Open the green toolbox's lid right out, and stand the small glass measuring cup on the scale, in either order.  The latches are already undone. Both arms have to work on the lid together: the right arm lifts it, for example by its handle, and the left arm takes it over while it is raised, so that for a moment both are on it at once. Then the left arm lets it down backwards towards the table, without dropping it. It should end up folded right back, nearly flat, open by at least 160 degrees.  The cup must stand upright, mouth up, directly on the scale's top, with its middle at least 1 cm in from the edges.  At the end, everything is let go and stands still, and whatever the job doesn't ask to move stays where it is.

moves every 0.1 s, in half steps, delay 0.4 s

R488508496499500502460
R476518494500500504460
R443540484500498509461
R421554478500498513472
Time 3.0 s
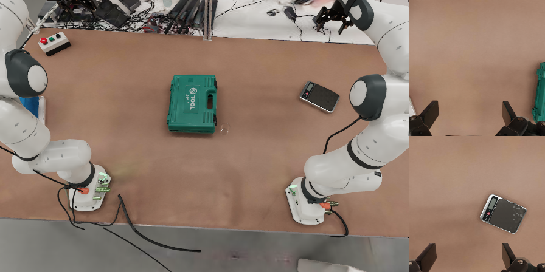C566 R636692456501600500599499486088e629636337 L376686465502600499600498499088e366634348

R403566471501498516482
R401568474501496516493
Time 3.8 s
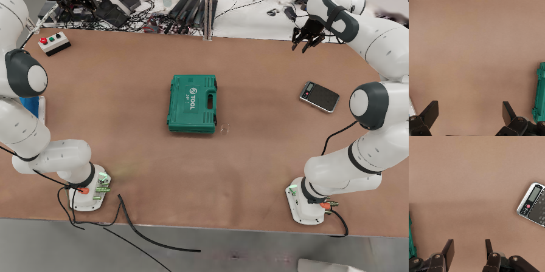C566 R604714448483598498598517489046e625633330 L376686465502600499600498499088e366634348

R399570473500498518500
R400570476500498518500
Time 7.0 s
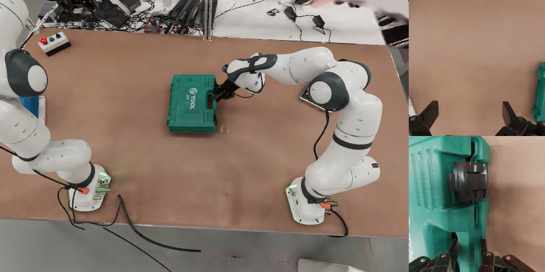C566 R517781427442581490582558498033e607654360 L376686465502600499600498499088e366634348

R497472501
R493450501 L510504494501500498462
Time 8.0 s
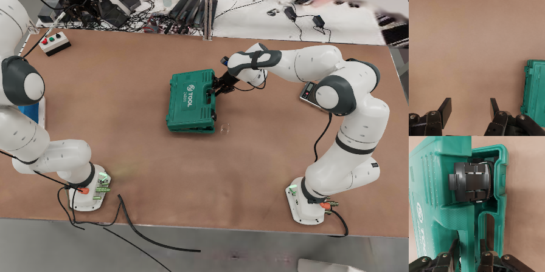C566 R514765428443582490582557498030e608648353 L387690458510599501599490500053e368631339

R423426501499500502486 L591534436508498479500
R413436498 L590534438508498479500
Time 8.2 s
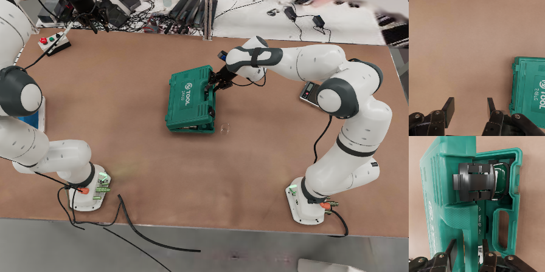C566 R509756428443582490582557498042e607645350 L396693451517598504598483500049e370629330

R414442497 L590534438508498479500
R411452499 L590532438509498478500
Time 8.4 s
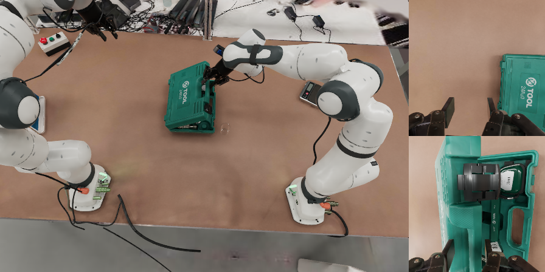C566 R504747428443582490582557498039e606645348 L406696445525597507597475500049e371628322

R500500500 L500500500500500500500
R500500500 L500500500500500500500
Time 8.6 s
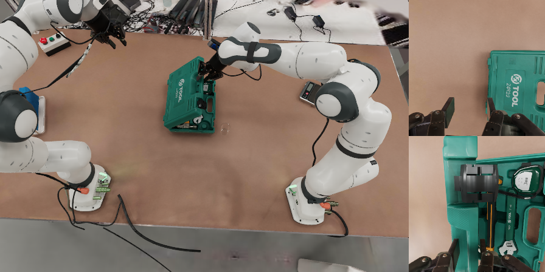C566 R494738428443582491582557498031e603645348 L418700437534594510594466500049e372629313

R511500501 L502494505
R471478496 L531514480
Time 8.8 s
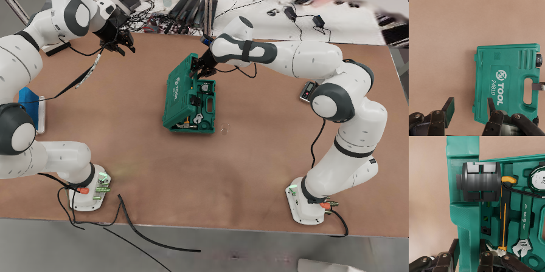C566 R487733428443581491582557498030e601646348 L425703432539591512592461500049e372629308

R488492494 L501502494
R504506500 L494494504
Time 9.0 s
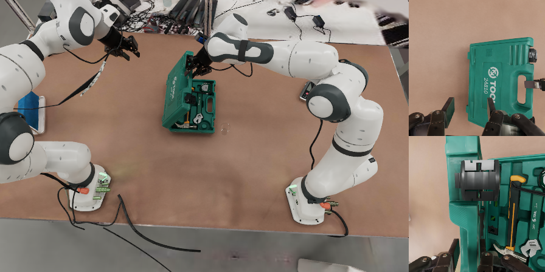C566 R486733428443582490582557498030e600648349 L425703431539591513592460500049e372629306

hold
R496498498
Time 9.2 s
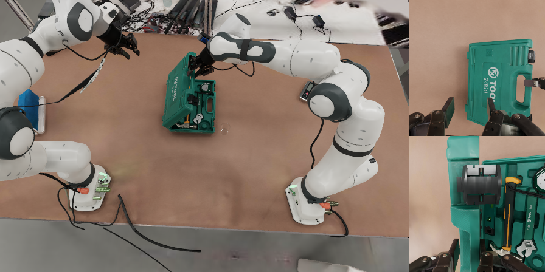C566 R485732429443582490582557498030e600647349 L428704430541590512591459500049e372629307

R496498498
R496498498
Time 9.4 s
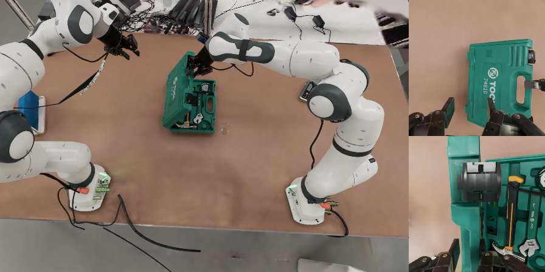C566 R485732428443582490582557498030e600647349 L427703430541590513591459500049e372629306

hold
hold
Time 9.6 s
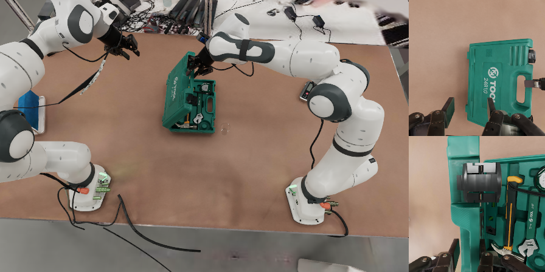C566 R485732429443582490582557498030e600647349 L427703430541590513591459500049e372629306

hold
hold
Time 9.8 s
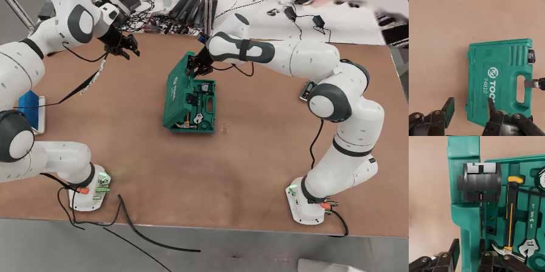C566 R485732429443581490582557498030e600647349 L427703430541590513591459500049e372629306

R489498495
R477494493502500501500
R451482495 L512506490502500496500
R430472500 L525510481503500495500
R415470504 L558524456506498488500
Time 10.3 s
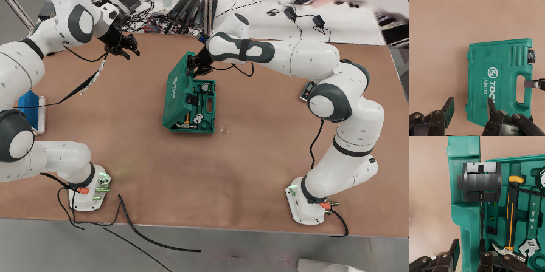C566 R485732428443581490582558498030e600647349 L427703430541590513591459500049e372629306

R414476506 L583530439509496482500
R420486507 L585534435510496480500
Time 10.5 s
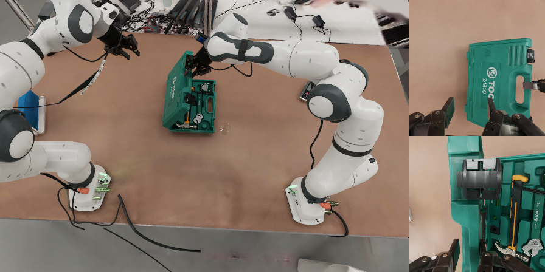C566 R482731428442581490581558498030e599648349 L428703430541590513591459500049e372629306

R426492509 L571530444509496482500
R451498509 L547520465506498488500
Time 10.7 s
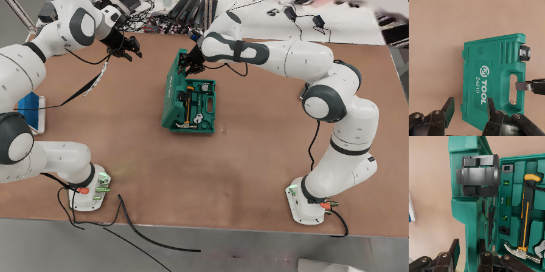C566 R471726427442581491581559499030e594652351 L433705426545588514589455499049e372630303

R472500511 L530514477504498493500
R496500507 L509504491
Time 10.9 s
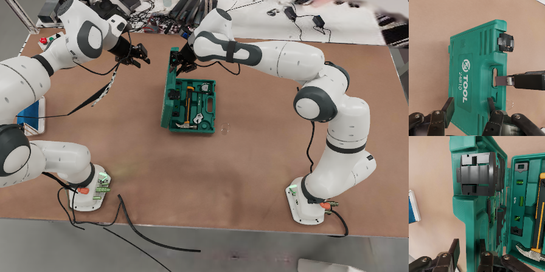C566 R464725427441581491581559499030e590655353 L441708421550585517586450499049e371631299

R504502506
R504504505
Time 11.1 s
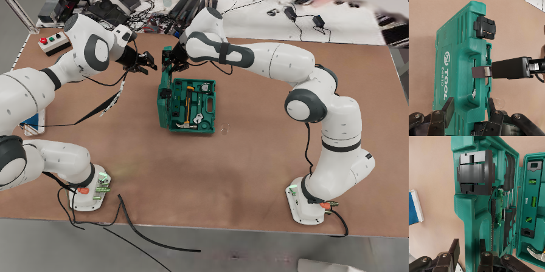C566 R457724427441580490581559498030e586660354 L448711416554582519583445499049e370632295

R504504505
R504504505
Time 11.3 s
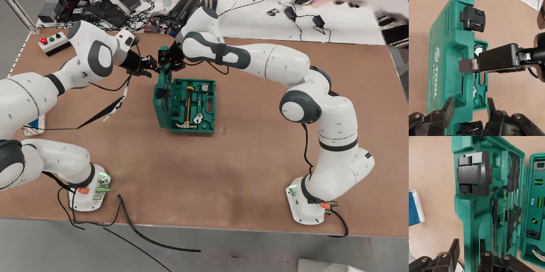C566 R454724427441580490581559498030e583663355 L450712414556580520582443499049e370632294

R504506505
R504504505
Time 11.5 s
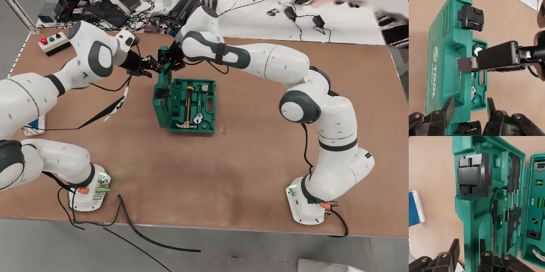C566 R454723428441581490581559498030e583663355 L450712414556580520582443499049e370632294

R505504503
R504504502
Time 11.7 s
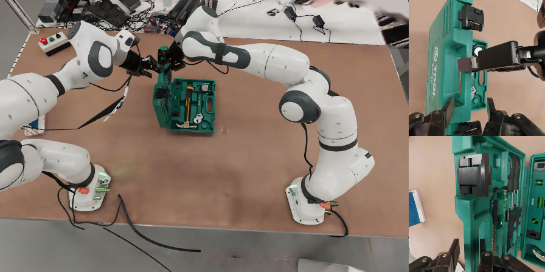C566 R454723428442581490581559498030e583663355 L450712414556580520582443499049e370632294

hold
hold
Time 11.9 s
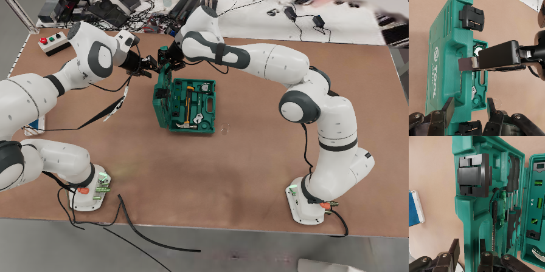C566 R454723428442581491581558498030e583663355 L450712414556580521582443499049e370632294

hold
R501502498500500500470 L507514508
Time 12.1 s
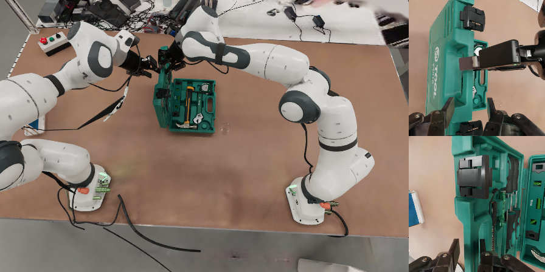C566 R454724428442581491581558498030e583663355 L450712414556580521582443499049e370632294

R501502498500500500470 L512528515500504500500
R500500500500500500471 L528552523
R500500500500500500471 L537560528498504499500
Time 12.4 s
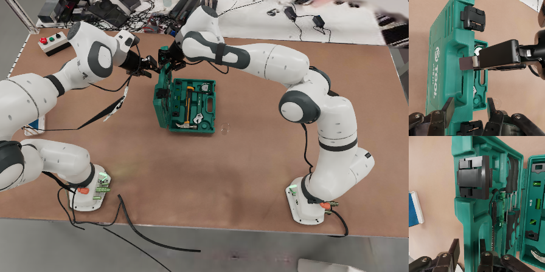C566 R454724428442581491582558498030e583663355 L450712414556580521582443499049e370632294

R500500500500500500471 L535548520
L525530513
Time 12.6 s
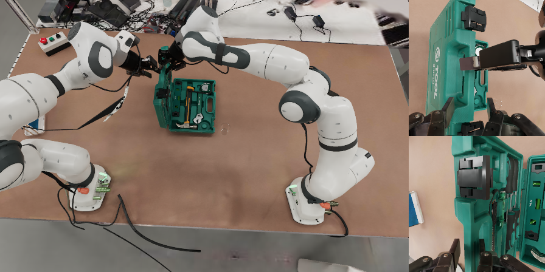C566 R454724428442581491582558498029e583663355 L451713414556580520582443498049e370632295

L512508504501500498460
L509504500501500498460
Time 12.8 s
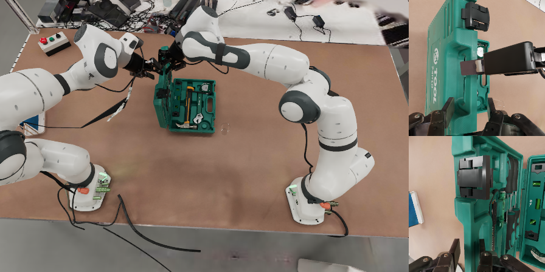C566 R454724428442581491582558498029e583663355 L453719417556581519582443497049e371630302

L502500501500500500460
L502500501500500500462
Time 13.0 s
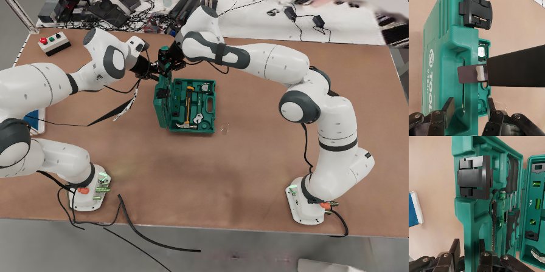C566 R454724428442581491582558498029e583663355 L456724418556581518582443497049e372629308

L502502501500500500470
L502502501500500500470
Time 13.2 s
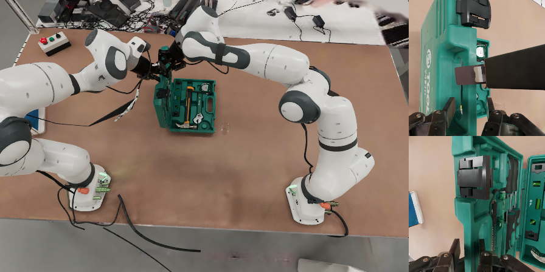C566 R454724428442581491582558498029e583663355 L457725419557580519582443497042e373629309

R501500498500500500519 L502502501500500500470
R503498499500500500519
